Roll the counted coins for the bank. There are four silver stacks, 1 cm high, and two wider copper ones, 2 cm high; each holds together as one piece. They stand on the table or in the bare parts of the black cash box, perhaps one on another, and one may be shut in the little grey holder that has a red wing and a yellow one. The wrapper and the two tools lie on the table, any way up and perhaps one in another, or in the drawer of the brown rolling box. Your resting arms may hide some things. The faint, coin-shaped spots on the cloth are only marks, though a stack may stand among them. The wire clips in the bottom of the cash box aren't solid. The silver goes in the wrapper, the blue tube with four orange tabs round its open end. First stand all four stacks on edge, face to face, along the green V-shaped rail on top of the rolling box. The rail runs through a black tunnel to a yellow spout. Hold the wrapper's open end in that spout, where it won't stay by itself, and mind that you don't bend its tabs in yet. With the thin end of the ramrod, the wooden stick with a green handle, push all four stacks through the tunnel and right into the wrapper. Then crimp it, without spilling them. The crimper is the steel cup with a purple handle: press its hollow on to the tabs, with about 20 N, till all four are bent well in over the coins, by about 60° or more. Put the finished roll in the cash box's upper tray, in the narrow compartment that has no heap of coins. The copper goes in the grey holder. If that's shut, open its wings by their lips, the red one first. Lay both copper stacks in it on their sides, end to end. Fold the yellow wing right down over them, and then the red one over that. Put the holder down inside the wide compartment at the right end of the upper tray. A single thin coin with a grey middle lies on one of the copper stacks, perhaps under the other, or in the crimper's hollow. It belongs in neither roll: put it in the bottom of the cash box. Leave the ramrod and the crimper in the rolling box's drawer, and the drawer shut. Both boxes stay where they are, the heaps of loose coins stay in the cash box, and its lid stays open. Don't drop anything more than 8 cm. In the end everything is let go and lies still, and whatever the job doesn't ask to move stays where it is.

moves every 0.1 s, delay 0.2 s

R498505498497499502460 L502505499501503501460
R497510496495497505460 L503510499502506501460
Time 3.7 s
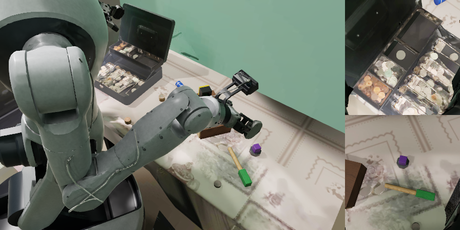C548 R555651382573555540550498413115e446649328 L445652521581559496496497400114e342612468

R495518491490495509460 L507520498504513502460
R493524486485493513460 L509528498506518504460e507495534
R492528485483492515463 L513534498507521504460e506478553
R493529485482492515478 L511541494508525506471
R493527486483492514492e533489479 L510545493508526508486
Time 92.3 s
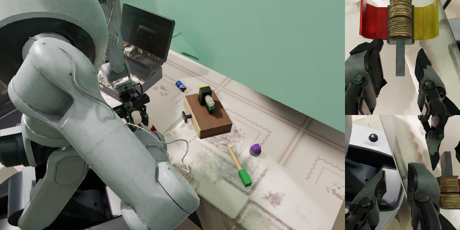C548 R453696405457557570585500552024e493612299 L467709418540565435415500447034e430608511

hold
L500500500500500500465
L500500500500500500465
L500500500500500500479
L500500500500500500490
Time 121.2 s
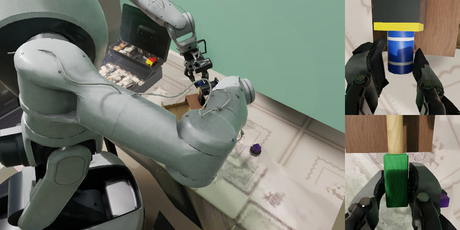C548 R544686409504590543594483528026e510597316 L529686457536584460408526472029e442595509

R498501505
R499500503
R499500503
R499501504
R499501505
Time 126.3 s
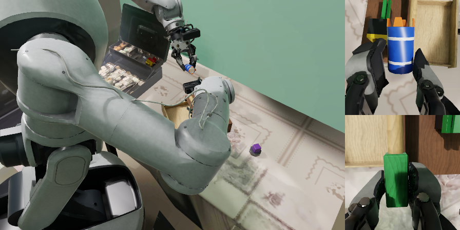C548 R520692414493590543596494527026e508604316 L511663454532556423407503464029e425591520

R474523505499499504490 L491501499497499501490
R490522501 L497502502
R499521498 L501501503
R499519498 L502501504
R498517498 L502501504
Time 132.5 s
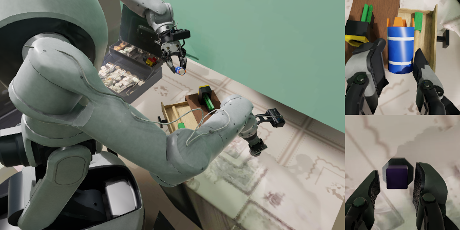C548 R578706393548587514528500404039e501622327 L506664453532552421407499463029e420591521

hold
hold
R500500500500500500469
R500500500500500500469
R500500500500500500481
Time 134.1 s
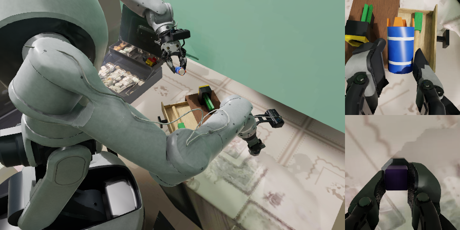C548 R577702394547587515528501404026e501621324 L506664453532552421407499463029e420591521

R477469515512494500490
R464469523518491501490
R455467526521489501490
R452464527522488501490
R450463528523488501490e474507470
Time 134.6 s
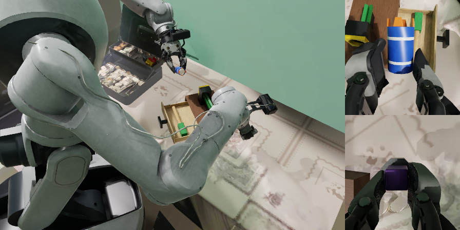C548 R563688404543580541539524411026e497620313 L506664453532552421407499463029e420591521

R450463528523488501490e474508475
R448464528523488502490
R449464528523488502490
R450464529523488502490
R450464529522488502490
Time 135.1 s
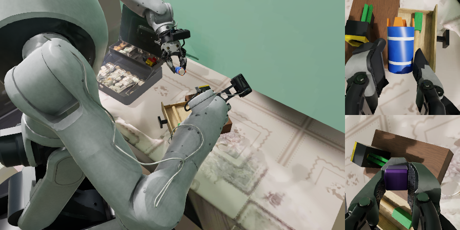C548 R535665423525551583557561445026e485623301 L506664453532552421407499463029e420591521

R454468527520490501490
R459471525518491501490e486515504
R469484522512493501490e489517510
R479494520508496501490
R488502517504499501490
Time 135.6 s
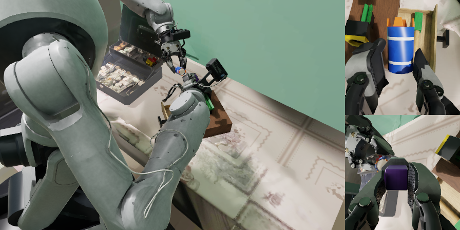C548 R515652435510524597562574475026e480628301 L506664453532552421407499463029e420591521

R492506516
R496504509
R498500503
R501499501
hold
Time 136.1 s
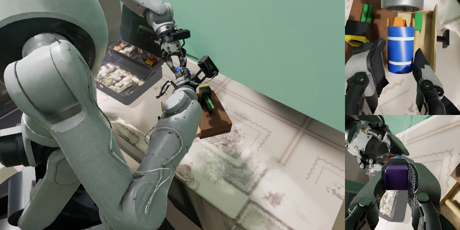C548 R512654440509522597561576477026e479632305 L506664453532552421407499463029e420591521

R501499503
R500499505499500499490
R499499506
R498499506
R498501506
R499502505
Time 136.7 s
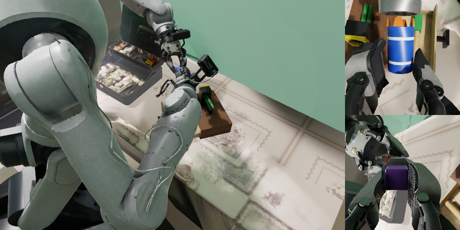C548 R511654442509522597562575477026e479633307 L506664453532552421407499463029e420591521

R499502505
R498503506
R497505506
R496506506500499501490
R494507507 L500498497
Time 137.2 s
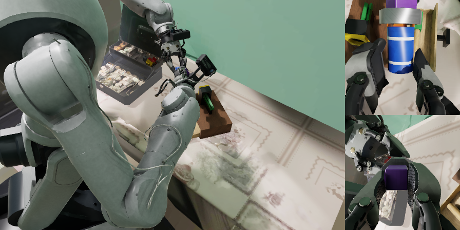C548 R511656445510522597562575477026e479634309 L506665454532553421407499462029e420591521

R493508507501498501490 L501497497
R492508507 L501496495
R491509507500498502490 L501495494
R491509507 L501494494
R490510507500498502490 L502493493
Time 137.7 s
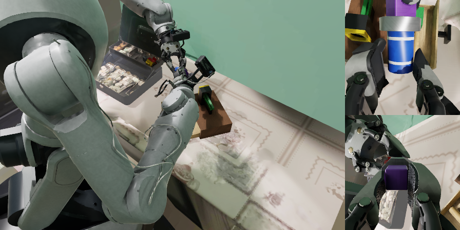C548 R510658447509521597561576479026e478636311 L505666455532554422408499462029e420591521

R489510507501497502490 L502492491497501499490
R488511508500497502490 L502490490496501498490
R489509506 L503489488496501498490
R490506504 L504487486495502498490
R490505503 L504486485495502498490
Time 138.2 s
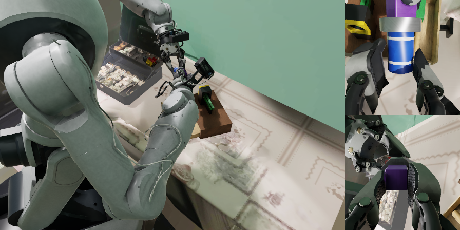C548 R509661449508519598560577480026e478637313 L505669457532556424408499461029e419591521

R490505503 L504486485495502498490
R490505503 L504486485495501498490
R490505503 L504486485496501498490
R489505502 L503486485496502498490
R489505503 L503485485495502498490
R489505503 L503485485495502498490
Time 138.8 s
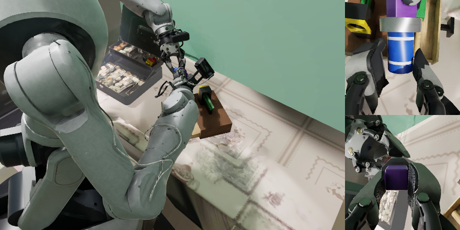C548 R510661449508519598560577480026e478637313 L505669457532556424408499461029e419591521

R489505503 L503486485495502498490
R489505503 L503486485495502498490
R489505503 L503485485495502498490
R492501500499498500490 L503485485495502498490
R494497497498499500490 L503486485495502498490
R496494494498499499490 L503486485495502498490
R499492493498500499490 L504488487496501498490
R501491492498500499490 L503490490497501499490
R503490492499500498490 L502492492
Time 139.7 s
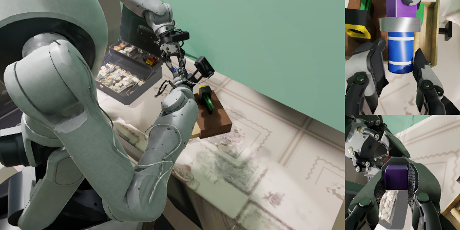C548 R510659447509521597561576478026e478635311 L505667455532554422407499462029e420592521

R504490491 L502495495
R506489489499501499490 L501498498
R507491488
R505492488
R502496492
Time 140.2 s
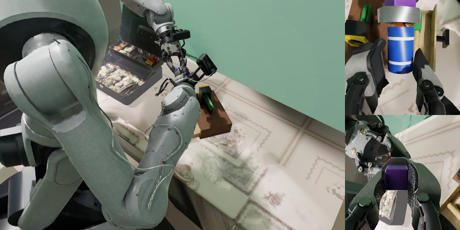C548 R512654443510523597562575476026e479633307 L506665453531552421407499463029e420592521

R501498497
hold
hold
R501499495499499498490 L497503507501501499490
R503499491497497497490 L493506513502503499490
R503509493491493492490 L484509526506509497490
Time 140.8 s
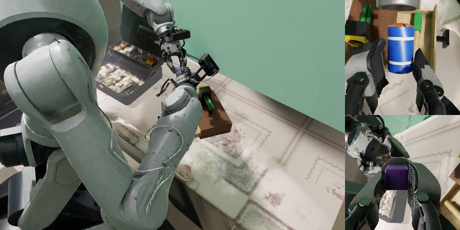C548 R512653440509524597563574476026e481631305 L505665454530552420406500465029e420591521

R502518496486490487490 L477509533509515494490
R501525498484487484490 L473510544512519492490
R502527498482486483490 L469510549514522491490
R502527500482486483490 L467511552515523491490
R501525501482486484490 L467511551515523491490
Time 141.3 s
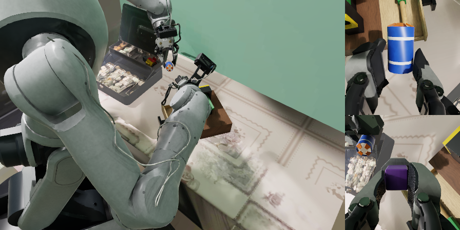C548 R512665437499547588582552474026e486628308 L492669471513563423401515496029e417588523

R500525501482486484490 L466510550515523491490
R500525501483486483490e514499523 L465510550515524491490
R499526501483485483490e512500525 L466510550514524491490
R499526501482485484490 L466510550514524491490
R500525502483487485490 L465510550514524491490
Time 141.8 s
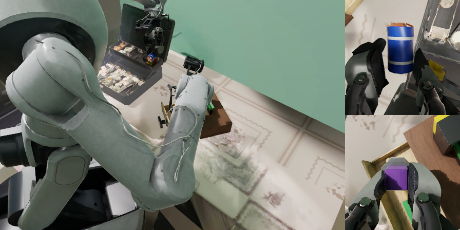C548 R512681435497577564598514488026e495626319 L473675499493583444418527550029e410581525

R500524503485488486490 L465509548514524491490
R498521503492492492490 L469508541512520492490
R499516503497497497490 L473507535510517493490
R501509500 L482505524507512495490
R500503501 L488503515505507497490
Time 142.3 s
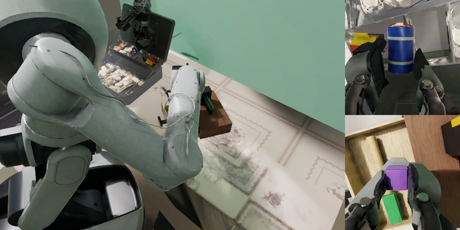C548 R512692435502587549600497501026e498625327 L457680521489594467447522582029e402577526

L495501507502503498490
L498501502
hold
hold
hold
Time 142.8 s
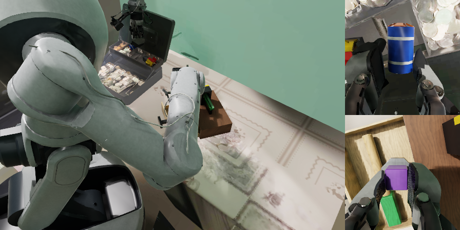C548 R512692436502587549600497501026e498626328 L455680524490595470451521585029e399576526

R500506500 L501506499
R500512501 L501512498
R499516500 L500516497
R499517500 L500517498500501501490
R499516500 L500516498
R499515500 L500516496
R499509500 L498511497
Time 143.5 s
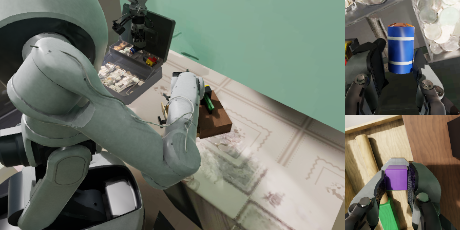C548 R512699436503587549600496501026e497627329 L457686523490595471451521585029e401578526

R500500500 L500500500500500500490
R500500500 L500500500
L499494503
L500495502
L501497501
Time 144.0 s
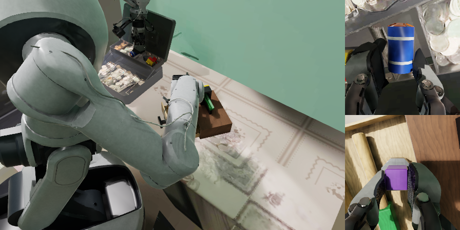C548 R512702436502587549600497501026e497628330 L456688522489595470452521585029e403579525

L500499500
hold
R500500500500500500514 L500501500502500497490
R500500500500500500507 L501501500504500494490
L500501499504500493490
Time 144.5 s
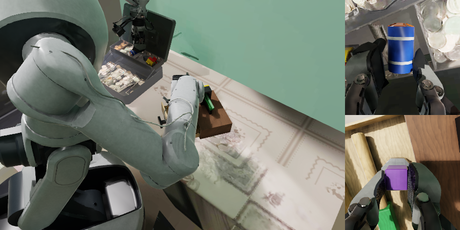C548 R512702436502587549600497501027e497628330 L456687522491595471452521585029e401578525

L500501499504500493490
L500502500504500494490
L500502500504500494490
L499501499502500496490
L498501499
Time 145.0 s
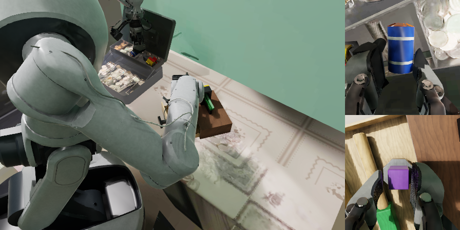C548 R512702436502587549600497502032e497628330 L457688523503598479455520587029e395577525

hold
hold
hold
L500500500500500500514
L500500500500500500508
L500500500500500500505
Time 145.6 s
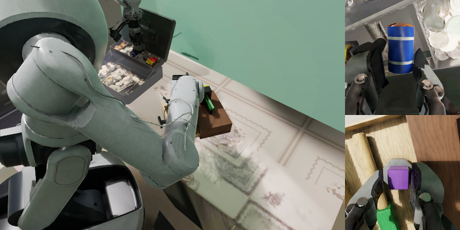C548 R512702436502587549600497501032e497628330 L457688523504598479455521587031e393577525

hold
hold
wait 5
R499494500 L500495499
R499489500 L499489497
R496481499 L500483495
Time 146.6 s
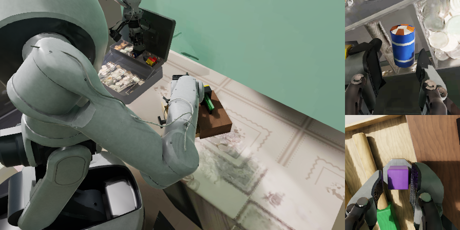C548 R512701436503587549600497501031e497628329 L457688522504598479455521587037e392576525

R493476498 L502480494
R477484494504499500500 L505480488
R462495490506499501500 L507480482
R441506482507498503500 L508480477
R432507479508498503500 L509480477
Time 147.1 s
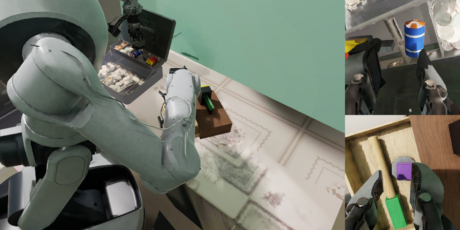C548 R503693434503584555600496500031e493628322 L458678516503598479454520587037e388575524

R432508478507498503500e469510466 L507484481
R438508480506498503500e470509471 L505488486
R457514487504498504500 L502494493
R474521491502498503500 L501497498
R491522496
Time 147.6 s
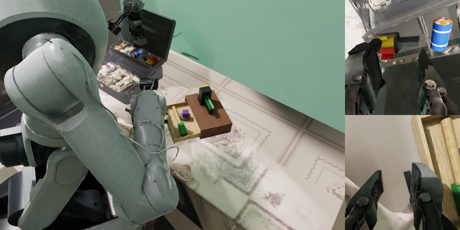C548 R478697426500577564600499501031e484631310 L460672509504598479455521587037e387574524

R495521497
R497511500
R495504500
R494500501
R494500501
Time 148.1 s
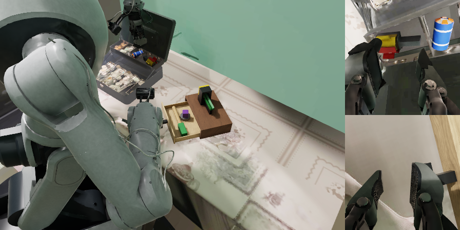C548 R477704425500577564600499501031e482632309 L460672509504598479455521587037e387574524

R494500501
R495500501
R495500500
R495500500
R495500500
R495500500
R495499500
R497499500
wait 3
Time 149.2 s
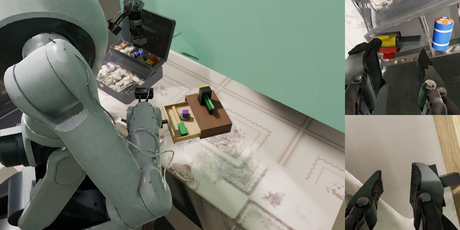C548 R476704425499577564600500502031e482633310 L460672509504598479455521587037e387574524

R507500503500500500484
R515500505500500500484
R526499508501500499490
R531498510
R534499510
R534498511
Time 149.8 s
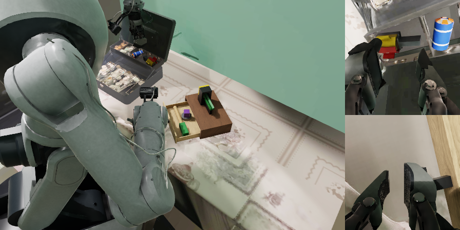C548 R483705427498577564600500503016e484632312 L460672509504598479455521587037e387574524

R534498511
R534498511
R529498510
R524498508e503502510
R513498505e500503506
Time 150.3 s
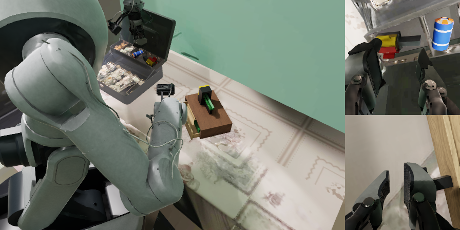C548 R499705432498576564600500503016e488632317 L460672509504598479455521587037e387574524

R506499503
hold
hold
hold
hold
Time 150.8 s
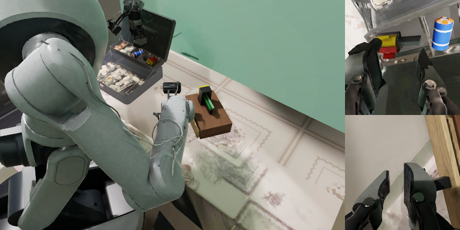C548 R502704433499576565600500502016e488632319 L460672509504598479455521587037e387574524

R501500500
R503500501
R504500501
R505499501
R506498502
R506499502
R506499502
R506498502
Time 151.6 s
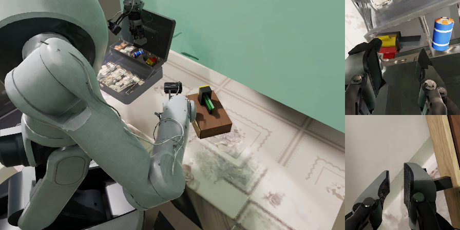C548 R503705433498576564600500503016e489632319 L460672509504598479455521587037e387574524

R500500500
R500500500500500500500
hold
hold
hold
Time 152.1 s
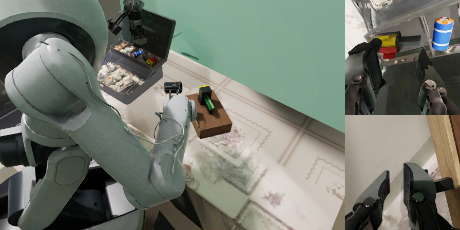C548 R503705434498577564600500503015e489632319 L460672509504598479455521587037e387574524

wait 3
R495496498
R489492497
R483480495
R480470493
R482461494
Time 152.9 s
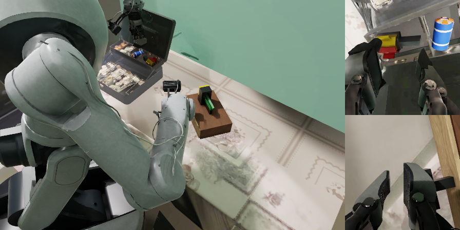C548 R499699433498577564600500503015e489631317 L460672509504598479455521587037e387574524

R484459495
R489468497
R493478498
R497491498e497501497
R499497499e496503499
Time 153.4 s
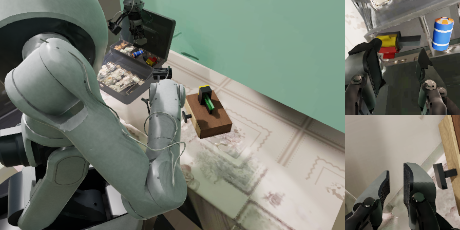C548 R493684431498577564600500503015e489628312 L460672509504598479455521587037e387574524

R498501499
R497501500
R498500501
R498500500
hold
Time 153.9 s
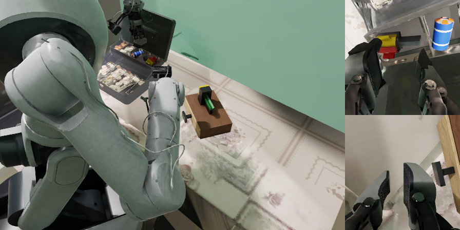C548 R493683431498576564600500503015e488629312 L460672509504598479455521587037e387574524

hold
R499500500500500500540 L500500500500500500532
R499500500500500500540 L500500500500500500532
R499500500500500500540 L500500500500500500521
R499501500500500500522 L500500500500500500505
R500501500500500500510
hold
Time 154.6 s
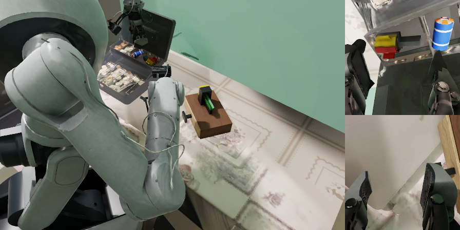C548 R493683431498576565600500503067e488629312 L460672509504598479455521587069e387574524

hold
hold
hold
hold
hold
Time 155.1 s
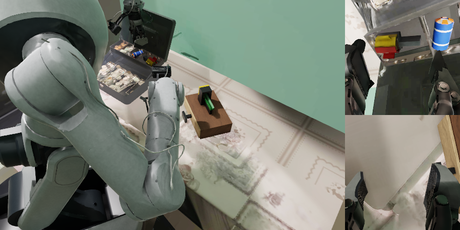C548 R493683431498576564600500503069e488629312 L460672509504598479455521587069e387574524

hold
hold
hold
hold
hold
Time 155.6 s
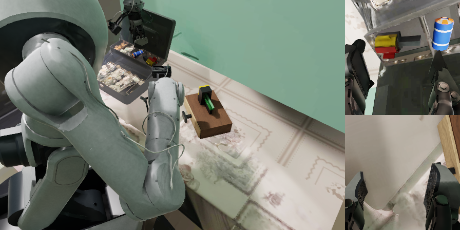C548 R493683431498576565600500503069e488629312 L460672509504598479455521587069e387574524

hold
hold
hold
hold
hold
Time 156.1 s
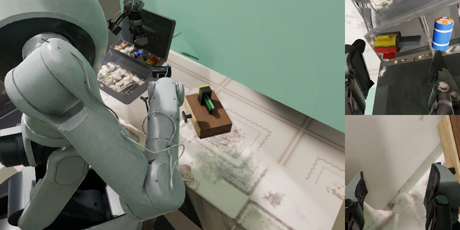C548 R493683431498576565600500503069e488629312 L460672509504598479455521587069e387574524

done
